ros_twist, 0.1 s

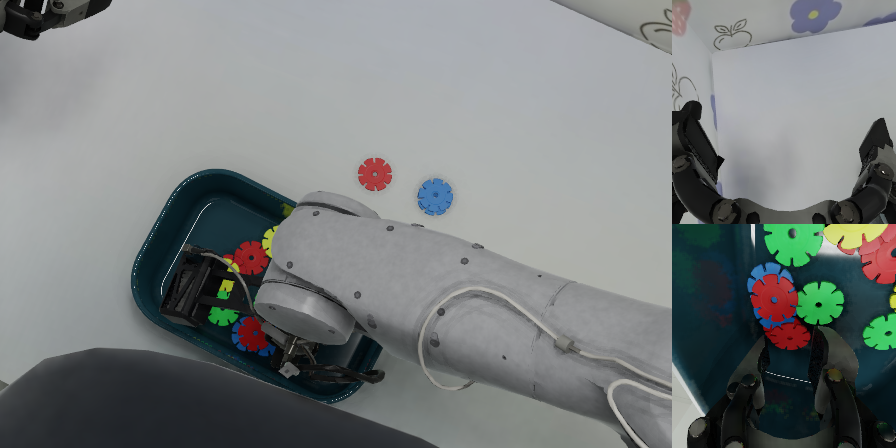R 254 58 21, -16 8 -98, 99 4 -16, 35. L 460 349 243, 79 -20 -58, -26 -96 -3, 121. Camera 193 -10 1037, 17 7 -98, 37 -93 0

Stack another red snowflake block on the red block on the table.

right_twist: {linear: {x: -0.001, y: 0.003, z: -0.003}, angular: {x: 0.00, y: 0.00, z: 0.00}}
right_gripper: {position: 0.023}
left_twist: {linear: {x: 0.000, y: 0.000, z: 0.000}, angular: {x: 0.00, y: 0.00, z: 0.00}}
left_gripper: {position: 0.121}
